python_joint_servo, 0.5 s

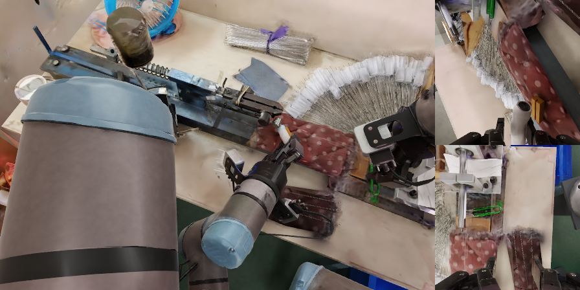R joints 68 -123 126 -92 -90 -93, 290 -278 245, 0 2 -100, -94 33 0, 48. L joints 7 -59 139 -227 -43 -90, 381 -146 134, 80 -48 -37, -6 54 -84, 30. Camera 84 9 764, 42 1 -91, 2 -100 0
right.servo_j([1.184, -2.150, 2.192, -1.608, -1.565, -1.617])
right.gripper.move(0.048)
left.servo_j([0.115, -1.031, 2.430, -3.960, -0.750, -1.567])
left.gripper.move(0.030)

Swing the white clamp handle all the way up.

right.gripper.move(0.047)
left.servo_j([0.085, -1.228, 2.431, -3.780, -0.639, -2.509])
